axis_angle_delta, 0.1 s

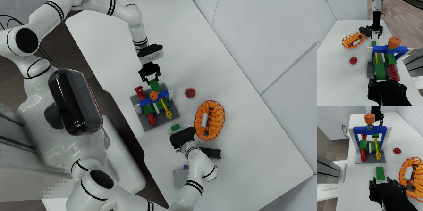R 321 -162 55, 5 49 -87, 99 -10 0, 44. L 341 108 86, -5 -50 -86, -99 10 0, 36. Camera 144 -314 1347, 13 24 -96, 87 -49 -1

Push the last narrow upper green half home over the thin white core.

right position: 0.1 -0.3 -0.2; rotation: 0.81 0.41 -0.41 0.3; gripper: 4.4
left position: 0.0 -0.7 0.1; rotation: -0.41 -0.65 -0.64 0.3; gripper: 0.0
